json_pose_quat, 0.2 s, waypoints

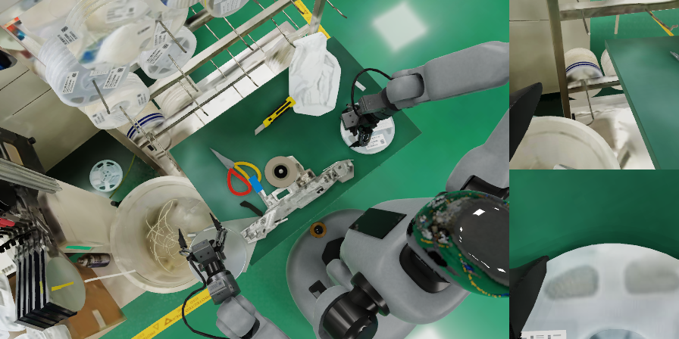R 331 -208 7, 15 29 -94, 89 -45 0, 98. L 416 341 97, 93 -24 -28, -24 -97 4, 98. Camera 225 274 1176, 17 -15 -97, -66 -75 0
{"right": {"position": [0.331, -0.208, 0.007], "rotation": [0.087, -0.838, -0.519, -0.143], "gripper": 0.098}, "left": {"position": [0.416, 0.341, 0.097], "rotation": [0.088, 0.797, -0.085, 0.592], "gripper": 0.098}}

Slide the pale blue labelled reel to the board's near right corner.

{"right": {"position": [0.312, -0.235, 0.005], "rotation": [0.088, -0.841, -0.516, -0.139]}}
